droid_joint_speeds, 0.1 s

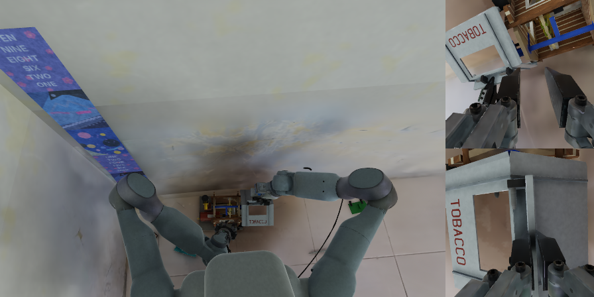R joints 29 50 -108 96 54 -23 -20, 398 -152 188, 2 25 -97, 100 -6 0, 6. L joints -22 -71 107 -131 67 21 68, 289 -8 275, 48 -26 -83, 49 87 1, 22. Camera 64 36 1572, 41 -3 -91, -8 -100 -1

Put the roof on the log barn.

[-0.02, 0.07, 0.04, -0.01, 0.04, -0.04, 0.02, 1.00, 0.00, 0.00, 0.00, 0.00, 0.00, 0.00, 0.00, 0.79]
